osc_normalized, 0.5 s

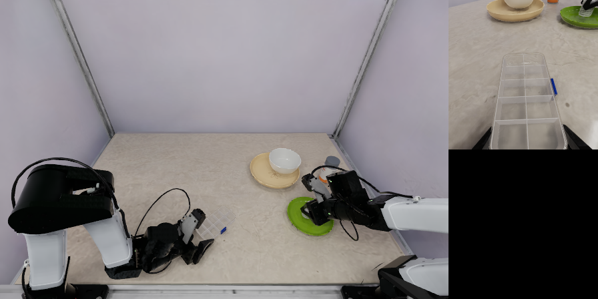R 259 -276 47, 58 30 -76, -45 89 1, 33. L 183 67 17, 61 -66 -45, -74 -68 -1, 66. Camera -175 0 653, 77 0 -63, 0 -100 0

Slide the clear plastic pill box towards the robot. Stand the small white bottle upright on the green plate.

[-0.009, 0.001, -0.010, 0.000, 0.011, 0.008, 0.42, 0.003, -0.002, -0.001, 0.000, 0.000, 0.000, -0.31]
